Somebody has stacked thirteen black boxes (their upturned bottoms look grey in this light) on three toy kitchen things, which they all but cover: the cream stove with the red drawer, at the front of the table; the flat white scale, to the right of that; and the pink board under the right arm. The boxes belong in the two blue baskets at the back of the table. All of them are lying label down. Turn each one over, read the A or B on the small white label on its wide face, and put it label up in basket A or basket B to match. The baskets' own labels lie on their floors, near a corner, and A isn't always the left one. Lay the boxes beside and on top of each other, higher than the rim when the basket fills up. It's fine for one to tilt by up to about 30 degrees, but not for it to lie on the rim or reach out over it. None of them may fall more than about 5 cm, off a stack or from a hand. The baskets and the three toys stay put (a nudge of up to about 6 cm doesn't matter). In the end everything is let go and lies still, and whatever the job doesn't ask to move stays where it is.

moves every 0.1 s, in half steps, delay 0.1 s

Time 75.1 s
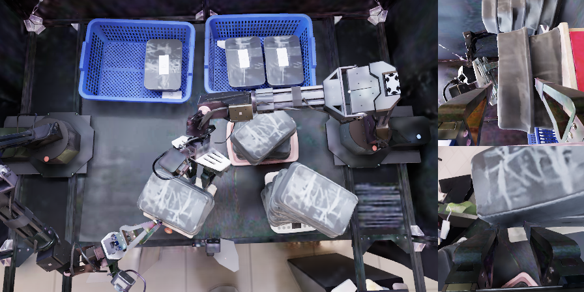C578 R490692265486571431424537553030 L466692246592500540500600500059

R500500458500526500500
R498498460500526502500
R494502462500524500500
R494504466500522500500
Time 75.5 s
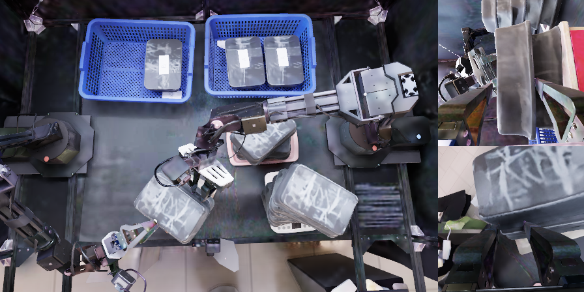C578 R489692259474571434434537565030 L466692246592500540500600501059

R495502468500520500500
R497502478502512500500
R501504486
R502504494
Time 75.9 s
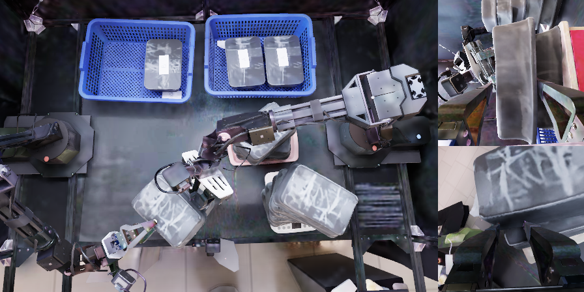C578 R488692255468570437441537572030 L466692246592500540500600501059

R502504496
R502500494 L500500500498500500460
R502502492 L500500498498502500460
R502504494 L500500498500502500460
